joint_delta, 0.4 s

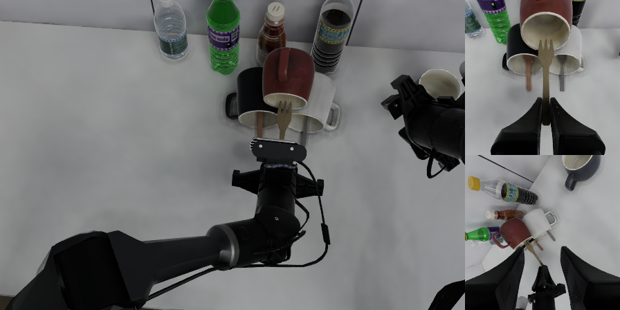R joints 3 87 -73 16 46 42, 401 -230 258, 55 25 -80, -54 -62 -57, 45. L joints -60 127 -87 69 46 -108, 379 -70 100, 76 -4 -65, -3 -100 3, 9. Camera 21 -24 948, 39 4 -92, 10 -100 0

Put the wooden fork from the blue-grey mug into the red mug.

R500500500500499500501 L568558373418474650491
